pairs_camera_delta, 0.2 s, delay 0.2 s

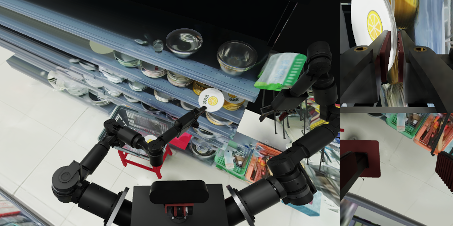R 488 34 908, 1 52 86, 100 -4 1, 86. L 176 -19 978, 66 -43 61, -21 68 71, 8. Camera 962, -3 -50 -86

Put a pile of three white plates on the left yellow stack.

R: position x=+0 y=+0 z=+0 | L: position x=-13 y=-88 z=+58 rotation rx=+2.4 ry=-2.1 rz=-7.7 grip=-8
